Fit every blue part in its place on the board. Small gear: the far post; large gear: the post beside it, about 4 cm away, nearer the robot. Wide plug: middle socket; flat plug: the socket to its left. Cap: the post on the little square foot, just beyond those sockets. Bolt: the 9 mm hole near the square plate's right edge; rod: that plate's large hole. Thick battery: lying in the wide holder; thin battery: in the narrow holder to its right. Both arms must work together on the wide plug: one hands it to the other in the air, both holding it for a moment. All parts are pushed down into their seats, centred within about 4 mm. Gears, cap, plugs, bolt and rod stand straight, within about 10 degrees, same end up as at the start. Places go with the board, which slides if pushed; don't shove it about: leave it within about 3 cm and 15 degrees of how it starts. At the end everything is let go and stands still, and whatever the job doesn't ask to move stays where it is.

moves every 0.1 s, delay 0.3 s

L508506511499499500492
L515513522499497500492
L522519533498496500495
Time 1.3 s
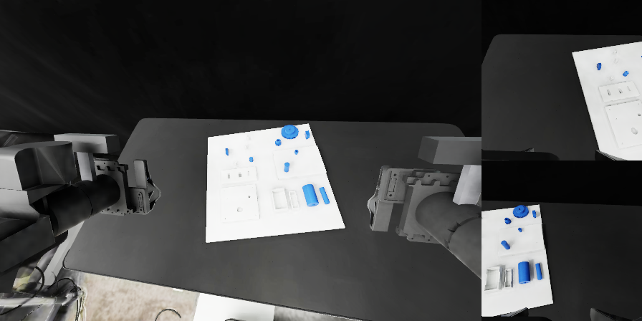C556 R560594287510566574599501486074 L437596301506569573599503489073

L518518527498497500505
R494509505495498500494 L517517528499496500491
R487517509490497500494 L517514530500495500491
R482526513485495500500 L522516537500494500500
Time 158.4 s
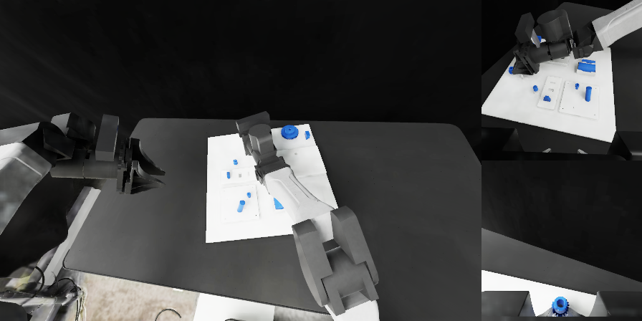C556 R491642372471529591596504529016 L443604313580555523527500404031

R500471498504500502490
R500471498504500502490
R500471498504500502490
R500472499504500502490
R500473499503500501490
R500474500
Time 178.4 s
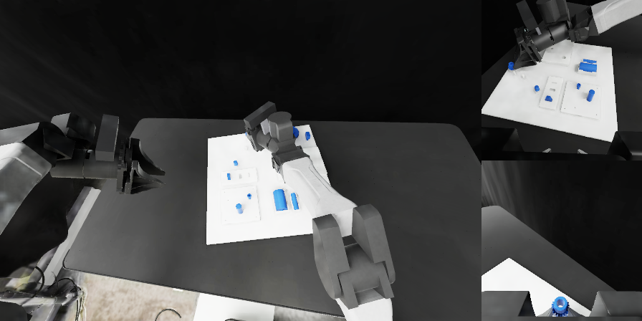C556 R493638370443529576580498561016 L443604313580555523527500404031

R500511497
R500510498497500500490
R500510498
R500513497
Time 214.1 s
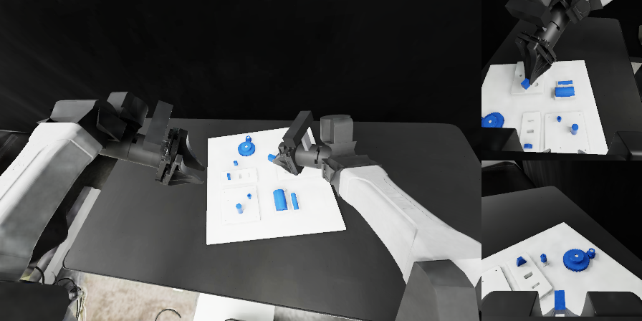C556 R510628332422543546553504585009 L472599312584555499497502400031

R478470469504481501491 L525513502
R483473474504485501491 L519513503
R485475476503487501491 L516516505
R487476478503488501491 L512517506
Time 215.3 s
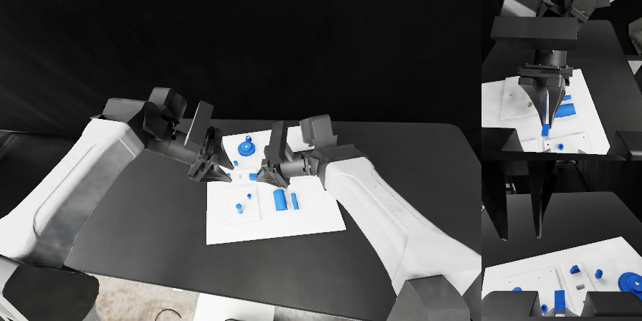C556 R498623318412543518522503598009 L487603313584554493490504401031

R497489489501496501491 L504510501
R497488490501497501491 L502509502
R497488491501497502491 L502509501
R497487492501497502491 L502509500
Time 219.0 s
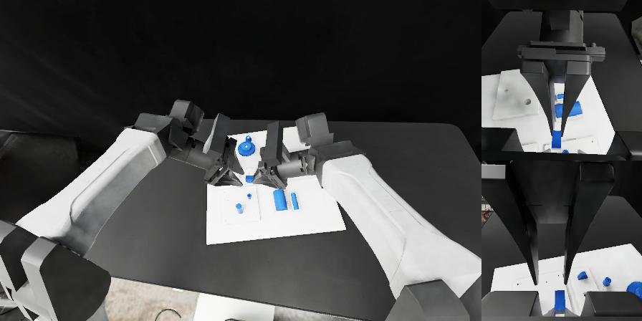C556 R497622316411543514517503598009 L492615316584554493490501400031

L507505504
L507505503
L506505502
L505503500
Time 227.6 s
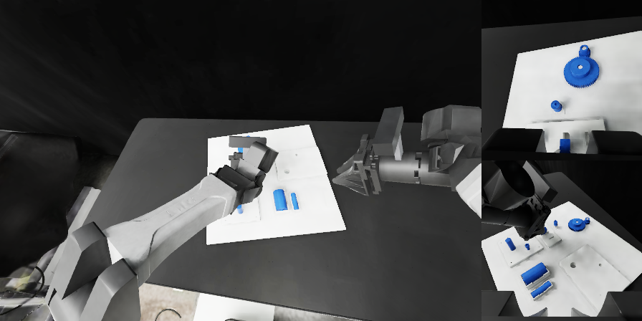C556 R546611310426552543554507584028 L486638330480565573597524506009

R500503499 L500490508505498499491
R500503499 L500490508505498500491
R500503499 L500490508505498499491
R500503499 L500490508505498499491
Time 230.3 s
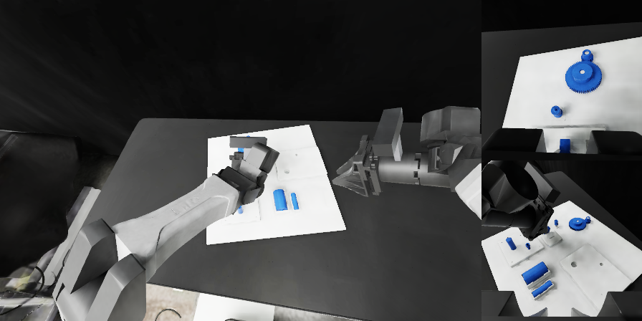C556 R546612310426552543554508584028 L486639332477562575596525509009

hold
L500501500
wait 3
L500504501
L501505501
L501506502
L502506503
L502507503
L502508503
L502509502
L502509501
L501509501500500499491
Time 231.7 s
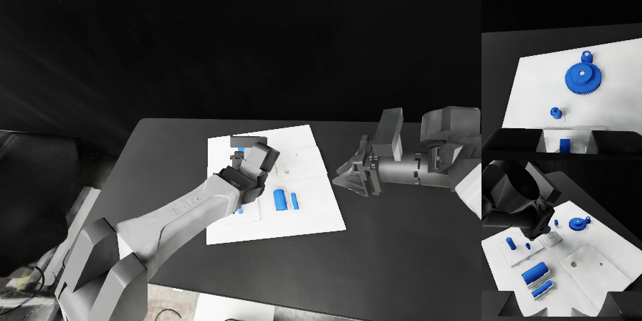C556 R546612310426552543554508584028 L486639333477562575596525509009

L501510500501501497491
L501510499503501494491
L501511498504501491491
L502509497506501488491
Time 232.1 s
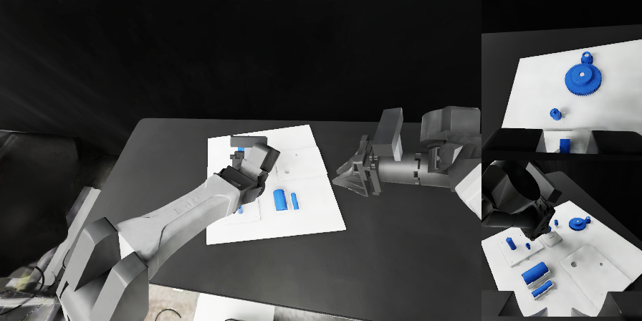C556 R546612310426552543554508584028 L486639334477561576596525510009

L503509496506501486491
L504509495506502485491
L504509495505502485491
L504508495503503487491
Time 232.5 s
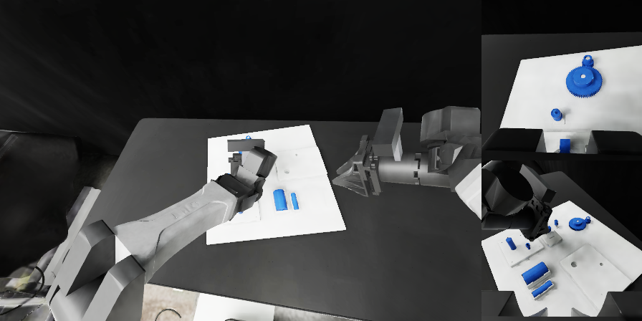C556 R546612310426552543554508584028 L486640333480556580598518512009

L504508496502503489491
L504507496500503492491
L504506496499503493491
L504505496498503494491
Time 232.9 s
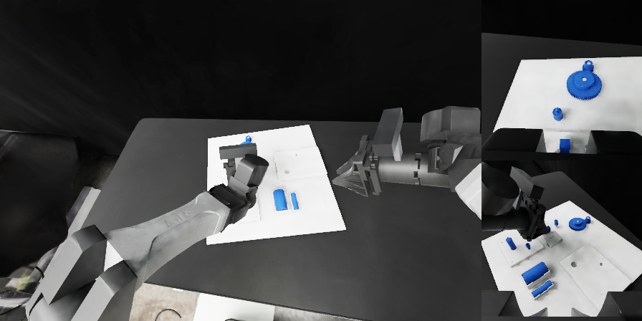C556 R546612310426552543554508584028 L486640333484552584599508513009

L504505496498503495491
L500500500500500500491
hold
hold
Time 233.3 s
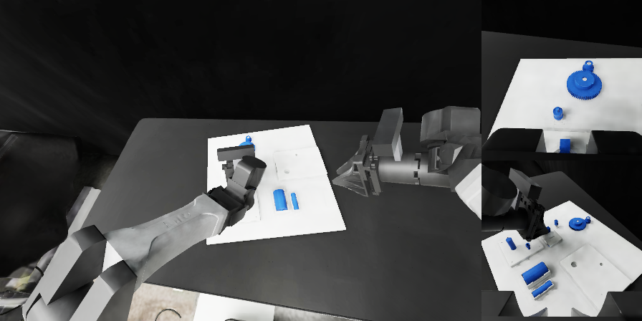C556 R546612310426552543554508584028 L486641333485552584599507513009

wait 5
L500500500500500500514
L500500500500500500513
L501500500500500500513
hold
hold
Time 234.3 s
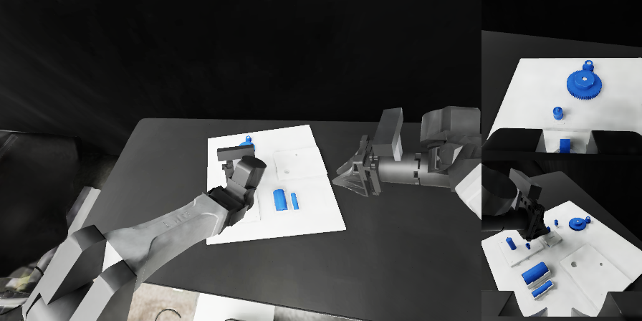C556 R546612310426552543554508584028 L486641333486552584599506513025

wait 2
L497481500
L496462500
L482452494
L469445488
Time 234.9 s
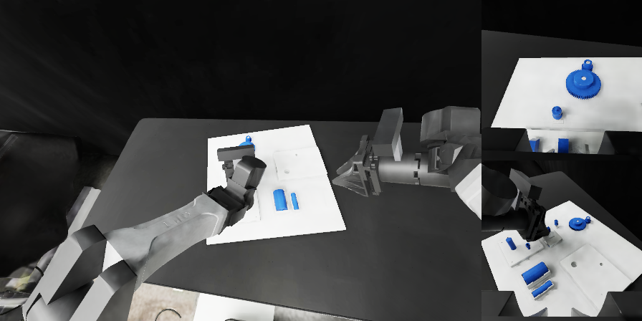C556 R546612310426552543554508584028 L486641333486553584599507513023

L458447484503500498500
L453459481
L455474479
L459484477498502502500
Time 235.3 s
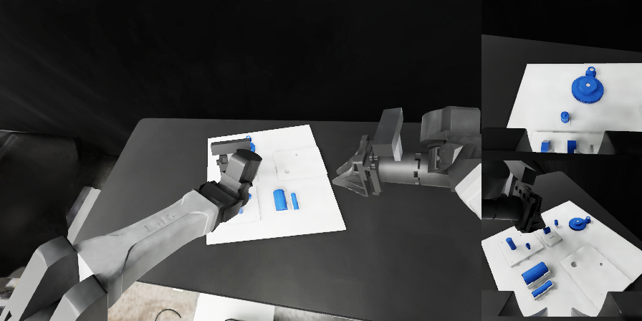C556 R546612310426552543554508584028 L480629331485552584599505514023

L460485476498503502500
L461481477
L460477478
L461476479
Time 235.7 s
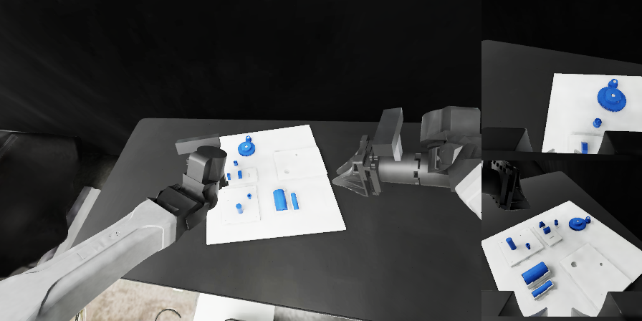C556 R546612310426552543554508584028 L466623327485553583599505515023

L464480480
L474487482500503501500
L479492483499503502500
L482495484499503502500
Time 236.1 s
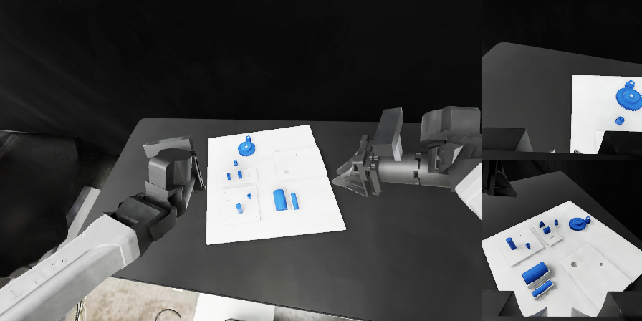C556 R546612310426552543554508584028 L453616322485552584599504516023

L481494484499503502500
L483493485
L484492487
L488494488
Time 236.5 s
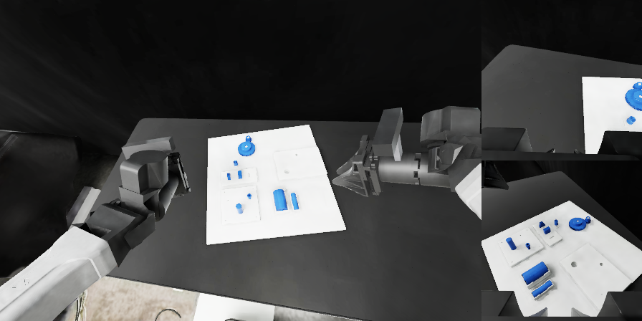C556 R546612310426552543554508584028 L447614319486553584599504514023

L490496488
L490497488
L489497488
L489496488
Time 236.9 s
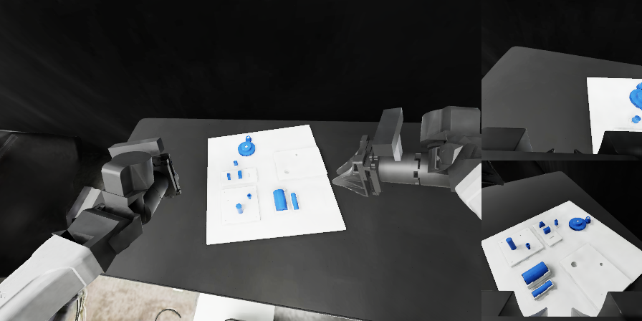C556 R546612310426552543554508584028 L443612318486552584599504514023

L492497489
L495498490
L497499491
L496499491
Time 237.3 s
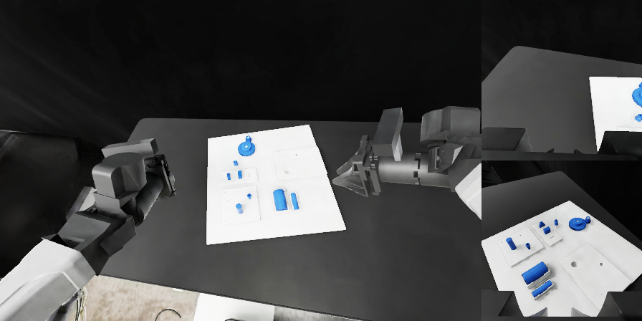C556 R546612310426552543554508584028 L441611317486552584599504514023

L496499491
L496499492
L496499492
L496498492
L496498492
L496499492
L496498492
L496498492
L496498492
L496498492
L496498492
L496498494
L498499496
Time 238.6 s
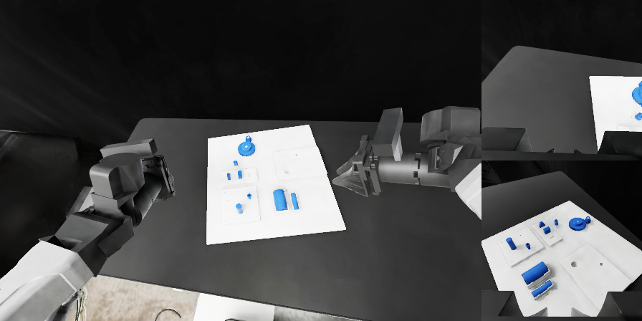C556 R546612310426552543554508584028 L441611317487553584599505513023

L499501498
L500502499
hold
hold
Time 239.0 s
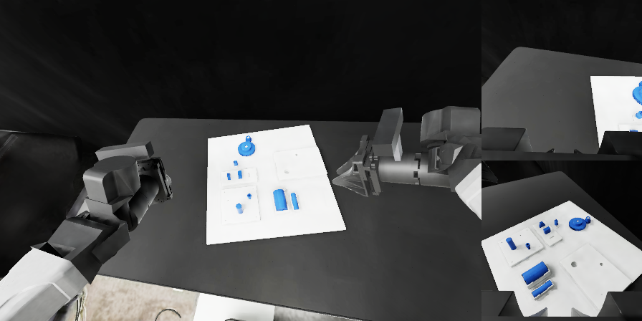C556 R546612310426552543554508584028 L440610315487552584599505513023

hold
hold
hold
hold
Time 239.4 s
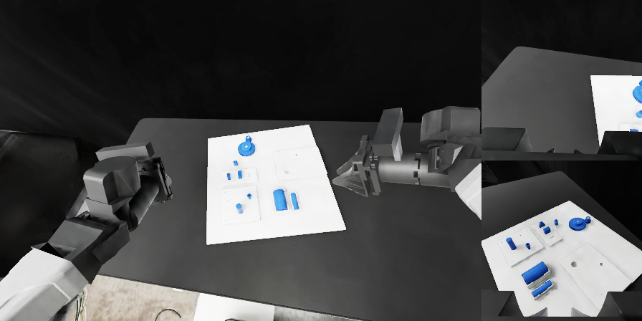C556 R546612310426552543554508584028 L440610315487552584599505513023

hold
hold
hold
hold
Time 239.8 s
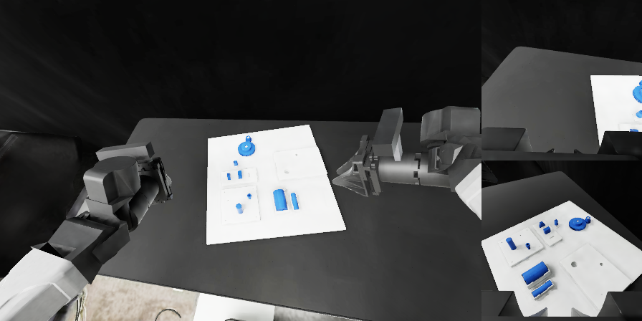C556 R546612310426552543554508584028 L440610315487552584599505513023

hold
hold
hold
hold
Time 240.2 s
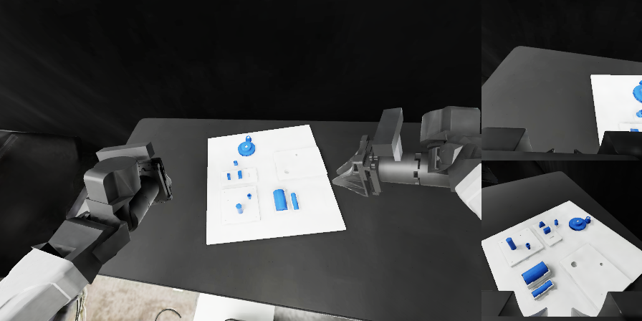C556 R546612310426552543554508584028 L440610315487552584599505513023

done
